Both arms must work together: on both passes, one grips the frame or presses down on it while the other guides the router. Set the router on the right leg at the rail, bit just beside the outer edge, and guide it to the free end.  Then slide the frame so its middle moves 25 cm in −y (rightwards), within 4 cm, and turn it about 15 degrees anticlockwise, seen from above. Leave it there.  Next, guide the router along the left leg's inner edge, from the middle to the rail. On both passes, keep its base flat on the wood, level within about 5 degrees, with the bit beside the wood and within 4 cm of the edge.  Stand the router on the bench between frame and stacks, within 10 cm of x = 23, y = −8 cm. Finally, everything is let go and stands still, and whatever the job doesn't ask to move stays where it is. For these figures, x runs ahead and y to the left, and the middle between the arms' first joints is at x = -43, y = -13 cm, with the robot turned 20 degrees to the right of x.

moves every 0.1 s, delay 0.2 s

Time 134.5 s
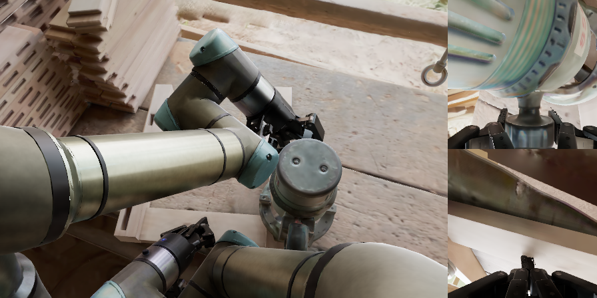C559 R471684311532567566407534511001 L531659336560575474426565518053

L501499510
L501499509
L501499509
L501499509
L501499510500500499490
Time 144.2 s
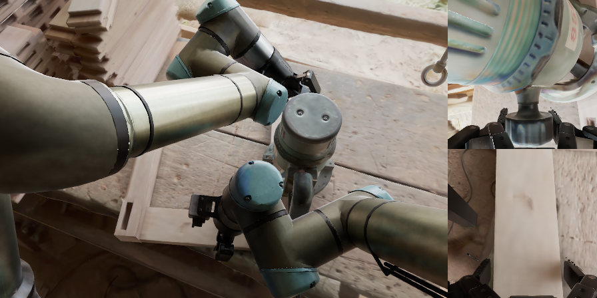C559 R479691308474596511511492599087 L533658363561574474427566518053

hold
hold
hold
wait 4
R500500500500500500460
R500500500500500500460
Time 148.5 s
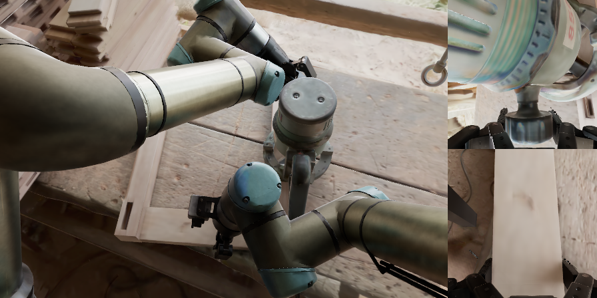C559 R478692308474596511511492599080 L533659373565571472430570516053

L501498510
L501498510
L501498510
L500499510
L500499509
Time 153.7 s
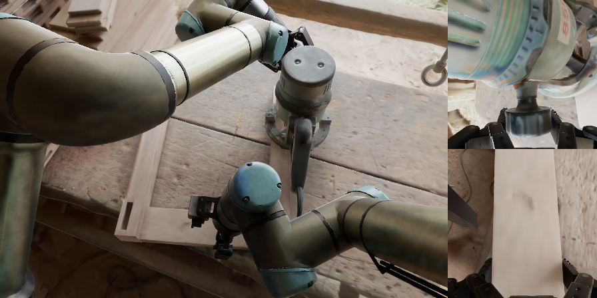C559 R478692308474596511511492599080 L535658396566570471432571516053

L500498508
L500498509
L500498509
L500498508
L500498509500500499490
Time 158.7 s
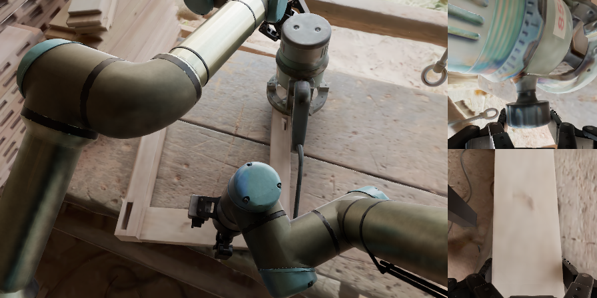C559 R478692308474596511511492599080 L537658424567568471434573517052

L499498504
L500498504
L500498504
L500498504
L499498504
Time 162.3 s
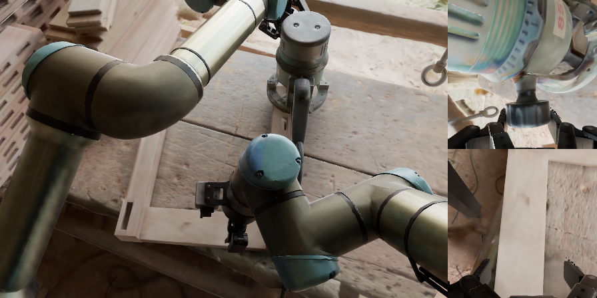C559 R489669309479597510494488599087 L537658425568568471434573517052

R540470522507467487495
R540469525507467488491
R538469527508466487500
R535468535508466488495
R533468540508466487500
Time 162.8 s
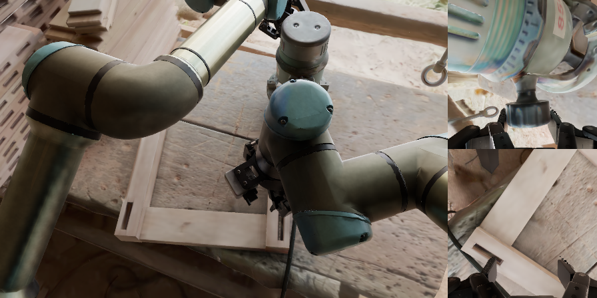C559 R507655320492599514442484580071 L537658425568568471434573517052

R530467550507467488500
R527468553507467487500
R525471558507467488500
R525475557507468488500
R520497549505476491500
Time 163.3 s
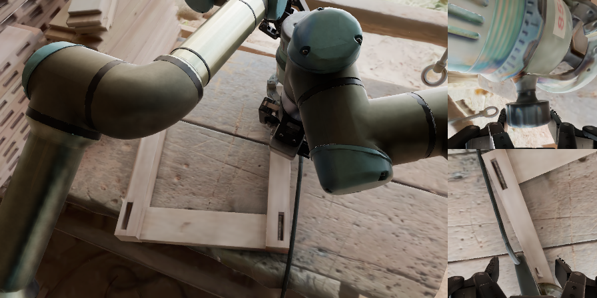C559 R519641340500597524409490541070 L537658425568568471434573517052

R514516539503484493500
R506526522501493497500
R503520512500497499500
R500511503
R500506501
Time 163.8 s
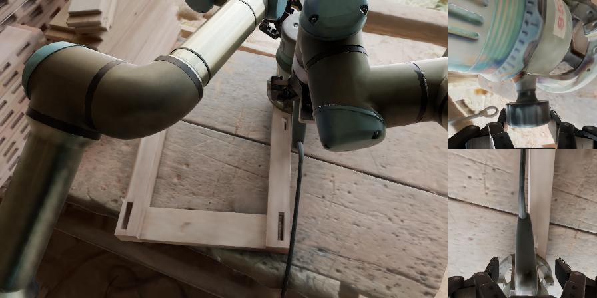C559 R526643358503595531401500512070 L537658425568568471434573517052

hold
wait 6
R500502501
R500505501
R501511504500500500495
R501516505500500500495
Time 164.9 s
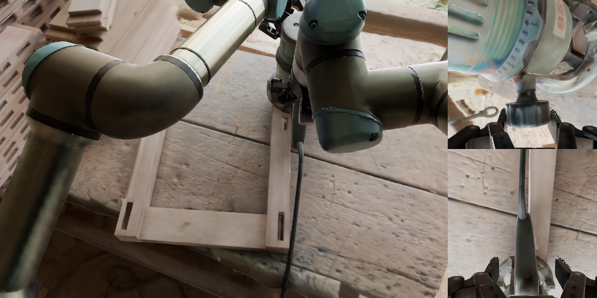C559 R526645359503595530401499511070 L537658425568568471434573517052

R501523508500500500491
R501527509500500500495
R501526509500500500492
R501522507
R500515505500500500495
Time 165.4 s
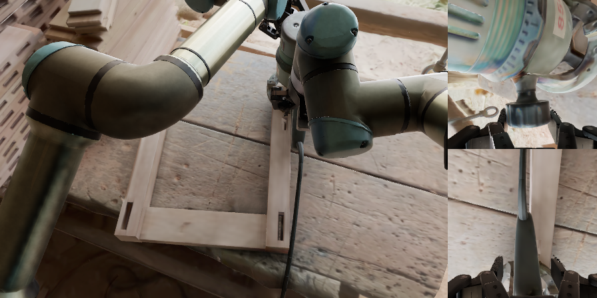C559 R527655362503595530401499511060 L537658425568568471434573517052

R500510503
R500504502
hold
hold
hold
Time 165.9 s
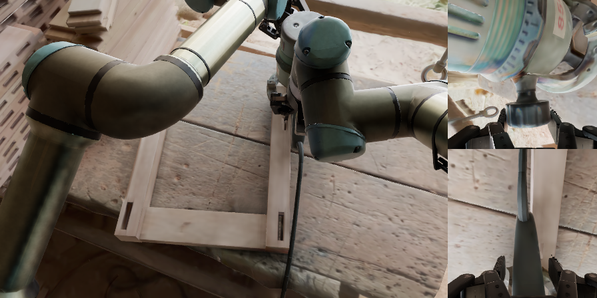C559 R527660363503595530401499511056 L537658425568568471434573517052

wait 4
R500500500500499500460
R500500500500499500460
R500500500500500500460
R500500499500501500463
R500500499500500500465
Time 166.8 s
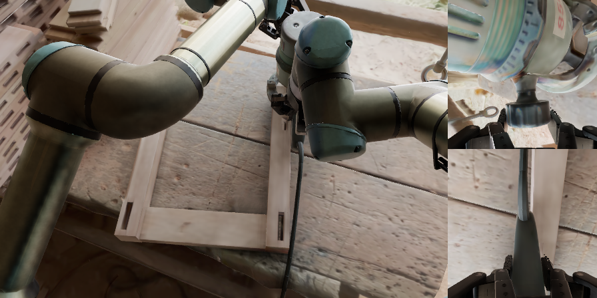C559 R527660364503595530401499511035 L537658425568568471434573517052

R500500499500500500465
R500500499500499500465
hold
hold
hold
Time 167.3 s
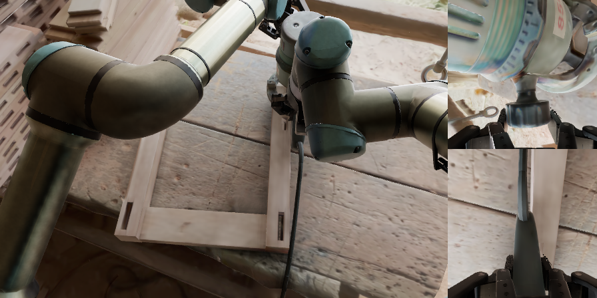C559 R527660364503595530401499511035 L537658425568568471434573517052

hold
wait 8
L499498501501500499522
L499498501501500499522
L499498501500500499522
L499500500499500500516
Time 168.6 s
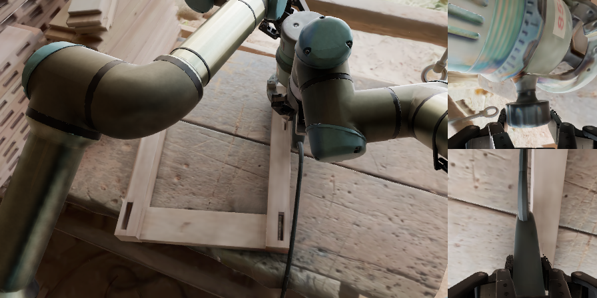C559 R527660364503595531401499511035 L537657426568567472435574518058

L500502499
L500504499
L500502500
hold
hold
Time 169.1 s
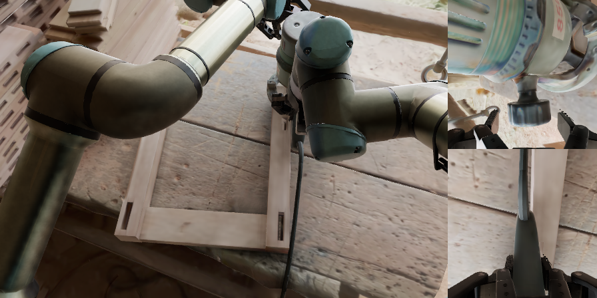C559 R527660364503595531401499511035 L537657426568567471435574517074

hold
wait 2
L500502497501498504500
L500504494501495508500
L500503492501493511500
L500501492501493511500
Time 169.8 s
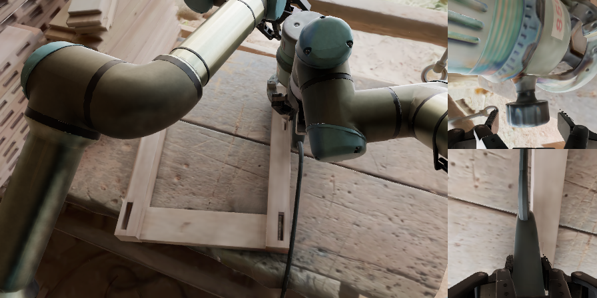C559 R527660364503595531401499511035 L537659425566570473431571516074

L499502492502494511500
L500502492502494510500
L500500495501496506500
L501498498500498502500
L500498500
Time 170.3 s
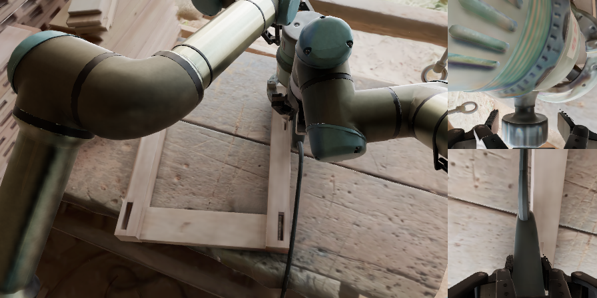C559 R527660364503595531401499511035 L536660421556580480419558509074

L501498500
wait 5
L503501499500500500493
L505503499500500500493
L505504499500500500490
L504505499
L502504499
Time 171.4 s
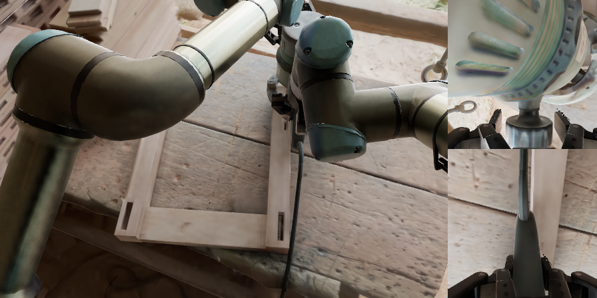C559 R527660364503595531401499511035 L538660421556580480420559509067

L501503499
L499503500
L500503500
L500503500
L500503500
L499502500
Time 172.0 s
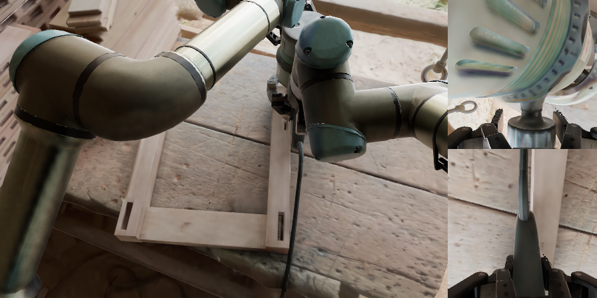C559 R527660364503595531401499511035 L539660421556580480420559509064

hold
hold
hold
L500501500500500500460
L500500500500500500460
L500500500500500500460
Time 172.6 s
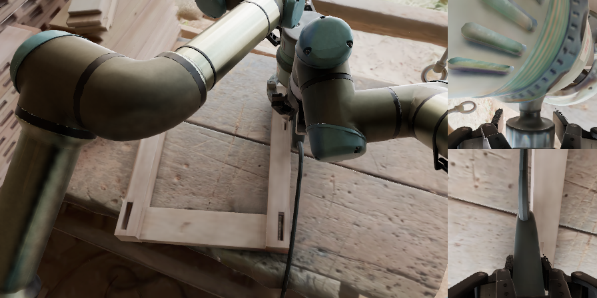C559 R527660364503595531401499511035 L538661421556580480419559509063

L500500500500500500460
L500500500500500500460
L500500500500500500460
hold
hold
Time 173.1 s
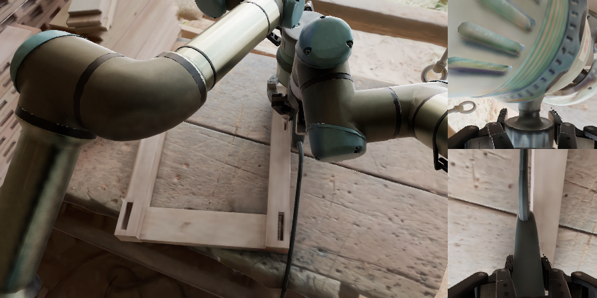C559 R527660364503595531401499511035 L538661421556580480419558509054

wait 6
R499498499500500499490 L500497499
R499495499501500499490 L500494499
R498487499502501499490 L500485499501501500490
R498479500503501500490 L501477499
R490475493504502499490 L494469493502502499490
R483475487504501499490 L487469486502501498490
R473485477504501499490 L476478476502501498490
R470493473504501500490 L473486472502501498490
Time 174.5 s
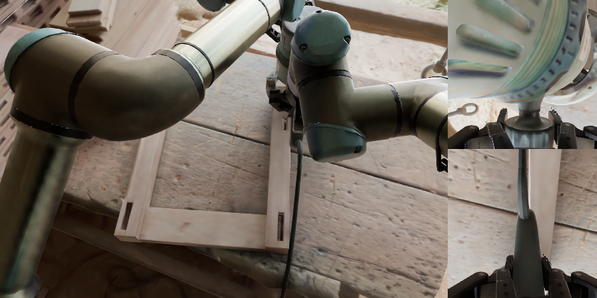C559 R523653361505594534401500513035 L536655417555581479419558510054

R467498470504501500490 L470492469
R468497470504501499490 L471492470502501499490
R468497470504501499490 L471492470
R467497470504501499490 L471492469502501498490
R467498471504501500490 L470492470
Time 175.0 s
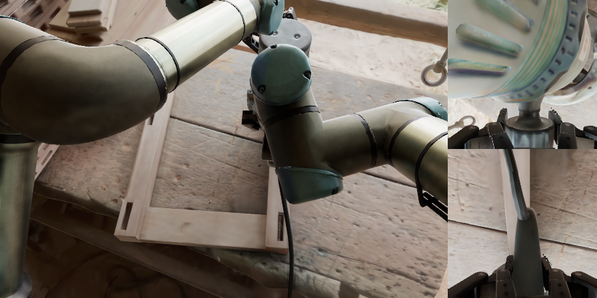C559 R509652347507592538401501514035 L522654403555581479420558512054

R467498471503501500490 L470492470502501498490
R468498471504501500490 L471493470
R467498470503501499490 L471493469502501499490
R467497470504501499490 L471494469
R467497470503501499490 L471494469502501498490
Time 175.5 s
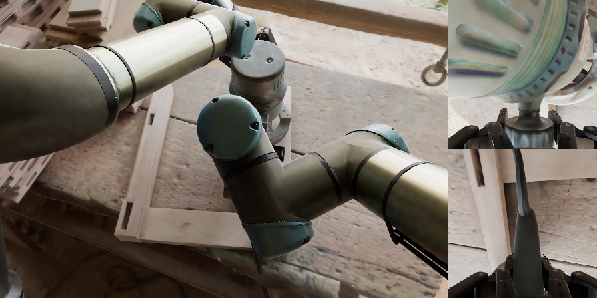C559 R494653332508591542401501516035 L508653388556581480420559514054

R467498471503500500490 L471495469
R467500471 L471495469502502498490
R473509477502500500490 L477505476
R480519483 L483515482
R490524493 L493522492
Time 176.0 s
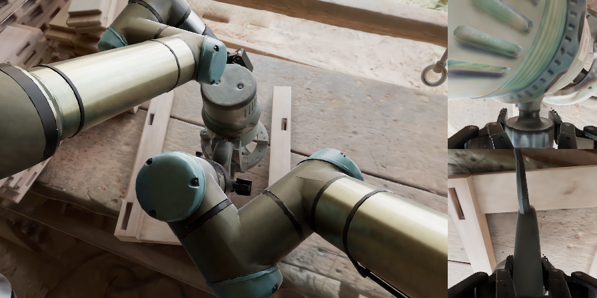C559 R480654318509589544401502516035 L494654374556580480421559516054

R496523498 L498521497
R500515502 L502514501
R500510501 L502508501
R499503502 L502501501
L502499501
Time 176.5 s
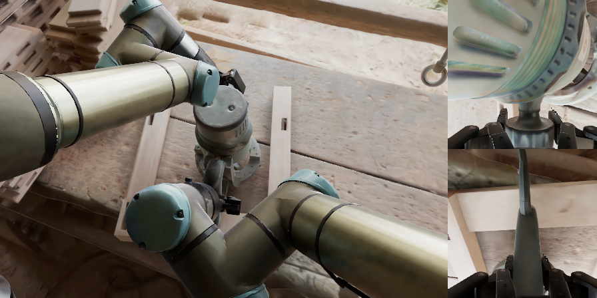C559 R477664315509589544401502517035 L492664372556580480421559517054

R499498502 L502496501
R499497502 L502496501
R499497502 L502496501
R499498501 L501497500
R499498501 L501498500
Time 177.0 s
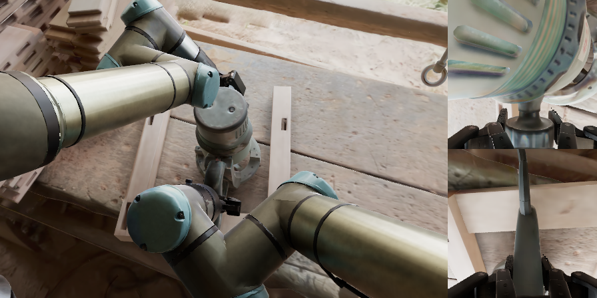C559 R477664316509589544401502517035 L492664372556580480421559517054

R500498501 L501498500
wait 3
R499500501
R499501501
R499501501501501501535
R500500500500501500535
R500500500500500500535
R501501499499499500527
R500501499500500500514
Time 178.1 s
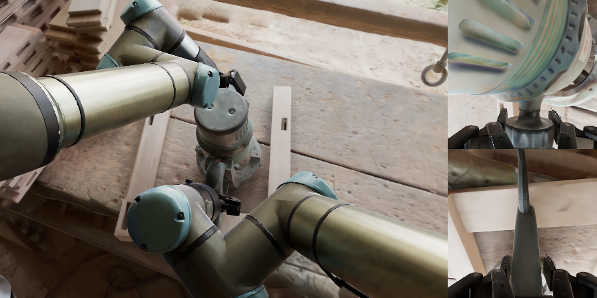C559 R477664316509589545402502518056 L493664372557580480421560517054

hold
hold
hold
hold
hold
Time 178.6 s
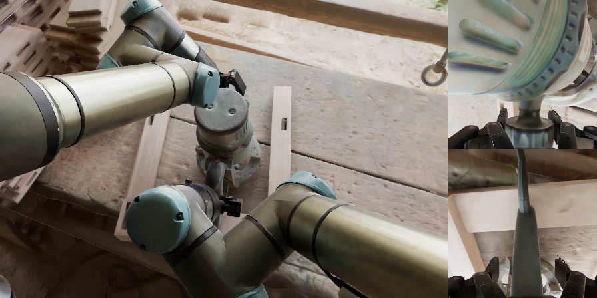C559 R477664316509589545402502518070 L493663372557580480422560517054

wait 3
R500496497
R499491493
R497478484
R495468477
R504460470499499501500
R513459466497499501500
R540478476493498502507
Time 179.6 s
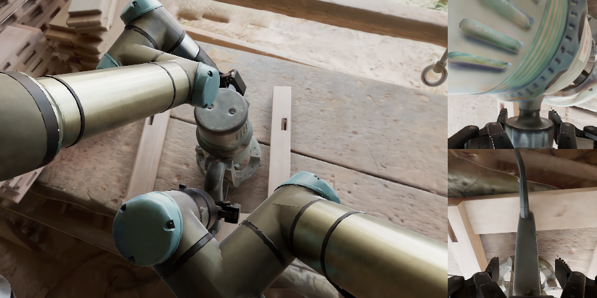C559 R477655308510589544402502517070 L493663372557580480422560517054

R560497488490497502507
R570518510488497502508
R563524522487496503500
R551536535487497502500
R542541538489497502500
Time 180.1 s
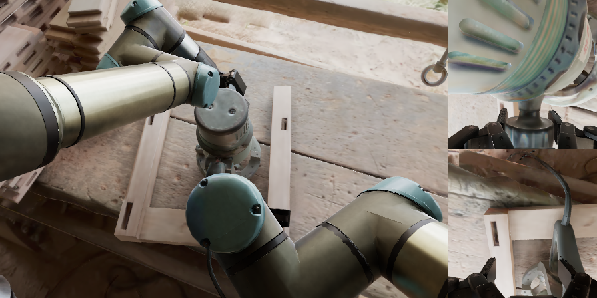C559 R501654306505595530401501513078 L493663372557580480422560517054

R525545530493498501500
R514543520497499501500
R504533508
R502522505
R500509502
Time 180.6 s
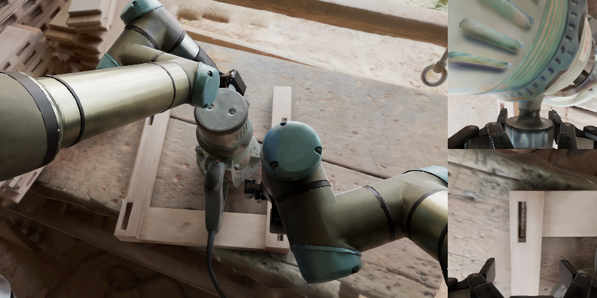C559 R513673318503598520401501510078 L493663372557580480422560517054

R500504501
hold
hold
R500503500
R500505501
R500512502500500500495
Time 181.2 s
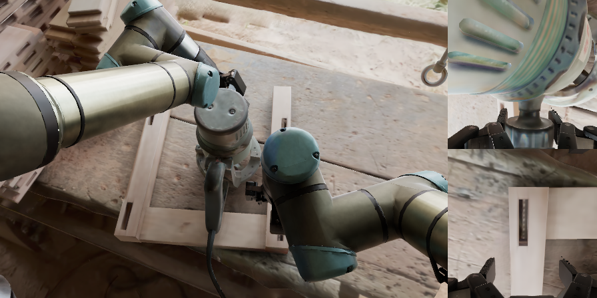C559 R513675318503598520401501510078 L493663372557580480422560517054

R500517504500500500495
R500525505500500500489
R501528506500500500494
R501527505499500500490
R500523504
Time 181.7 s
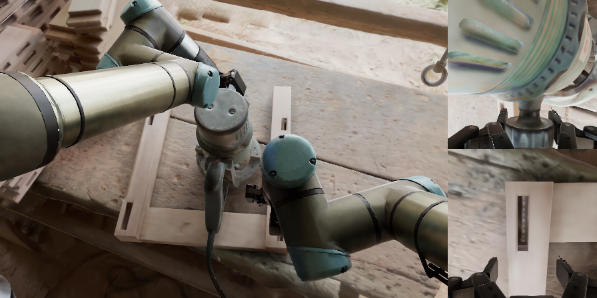C559 R513684320503598520401501510067 L493663372557580480422560517054

R500516502500500500495
R500510502
R500504501
hold
hold
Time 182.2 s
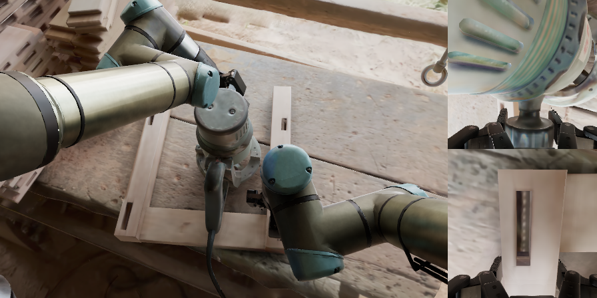C559 R513691321503598519401501510062 L493663372557580480422560517054

hold
hold
R500500500500500500460
R500500500500500500460
R500500500500500500460
R500500500500500500460
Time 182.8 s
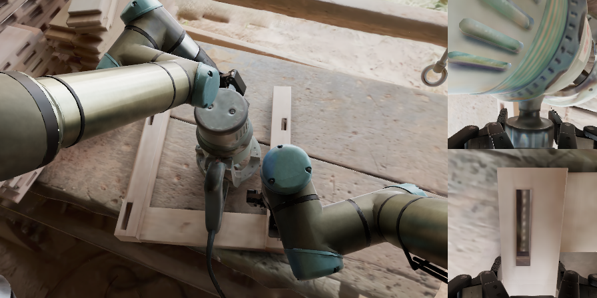C559 R513691321502598520401500510050 L493663372557580480422560517054

R500500500500500500460
R500500500500500500460
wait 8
R500497500500500499490 L499497500500500499490
R500493500500500498490 L497495500500500498490
R503493501 L499495501
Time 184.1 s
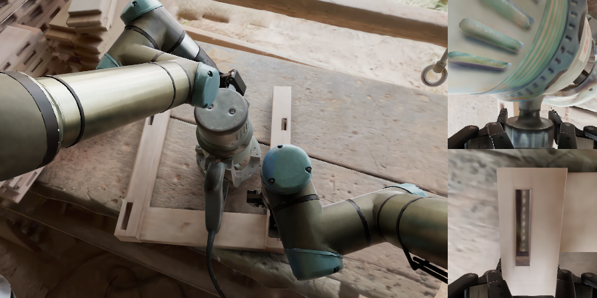C559 R513691321503598519401501510051 L493663372557580480422560517054

R504495502 L502498501
R506498503 L505500502
R506498503 L505501502
R506498503 L505501502500499500490
R506497503 L505501502
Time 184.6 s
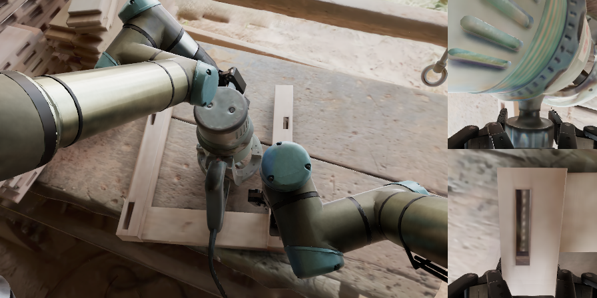C559 R514690321504598519401502510051 L494662372558579480423561517054

R508497504500499500490 L506501502
R509497504 L508502502499499500490
R511497505 L509502503
R511497505501499500490 L510502503
R512497505 L510501503500499500490
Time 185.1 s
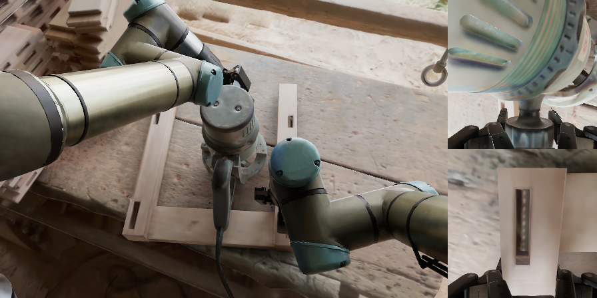C559 R518690322504598518400503509051 L497662373558579481422561515054

R512497505 L510501503
R512497505501499500490 L510501503
R512497506 L510501503500499500490
R512497506 L510501503
R512497506501499500490 L510502504500498500490
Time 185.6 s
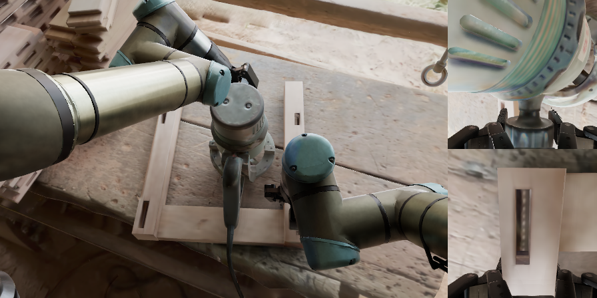C559 R524689324504598518400503507051 L501662374559579482422561515054

R512497506 L511502503
R512497505 L510502503
R512497505501499501490 L510501503500499500490
R512497505 L510501503
R512497506 L510501503
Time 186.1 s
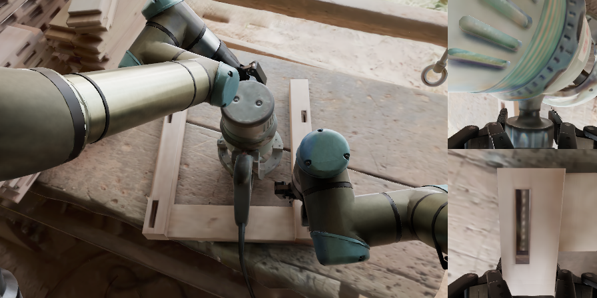C559 R529689326504598519400503506051 L506662376559579483422561513054

R511497506501499500490 L510501504500499501490
R512497506 L510501504
R512497505501498500490 L510502504500498500490
R512497505 L510502503
R512497505 L510502503
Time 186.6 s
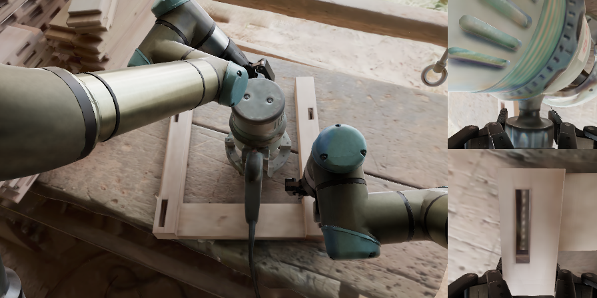C559 R534689327503598519400502504051 L511662377559579484422561512054

R512497505 L510501503
R512497506501499500490 L510501503500499500490
R512497506 L510501503
R512497506 L510502503500498501490
R512497505501499500490 L510502503
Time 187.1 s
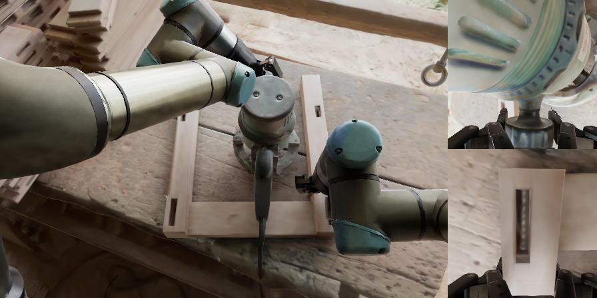C559 R540689329503598519400502502051 L515662378560579485422561511054

R512497506 L510502503
R512497506 L510501503500499500490
R513497506501499500490 L510501504
R513497505 L510501503
R500500500 L500500500
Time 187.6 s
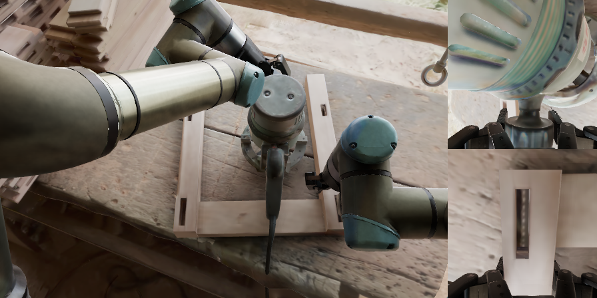C559 R545688331502598519400502501051 L519662380559579486421561510054

R500500500 L500500500
R497500500 L494501498
R503500501 L497501498
R502500500 L496501498
R502500500 L496501498
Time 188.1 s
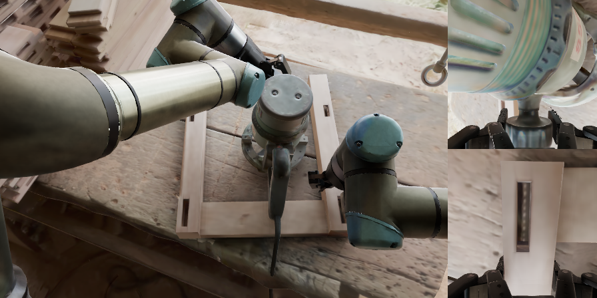C559 R545688332502598520400502500051 L519662380560579486421561509053

L499502499
L499502499
L499502499
L499502499
L499502499
L499502499
L499502499
L499502499
L499502499
L499502499
L499502499
L499502499
L499502499
L499502499
L499502499
L499502499
L499502499
L499502499
R502499500 L499501499
R502498500 L499501499500501500490
R503498500 L499500499
R504497501 L500500500500501499490
R504497502 L501500501
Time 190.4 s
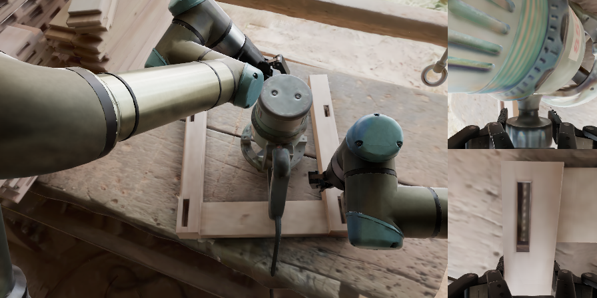C559 R546688331502598519400502500051 L518661379560579486421561510053

R504497503 L502500501
R504497503501499499490 L502501502
R505497503 L502501501
R505498503 L502501502500499500490
R505498503 L503501502
